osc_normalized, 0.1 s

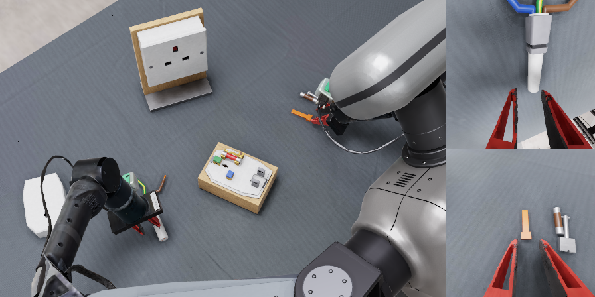R 342 -184 22, 66 23 -71, 33 -94 0, 25. L 384 287 44, -23 -20 -95, -37 -89 28, 29. Camera -28 461 1132, 36 -33 -87, -68 -73 0

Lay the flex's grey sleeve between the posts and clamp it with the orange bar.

[0.004, 0.004, -0.005, 0.000, 0.000, 0.000, 0.52, 0.000, 0.000, 0.000, 0.000, 0.000, 0.000, 0.40]
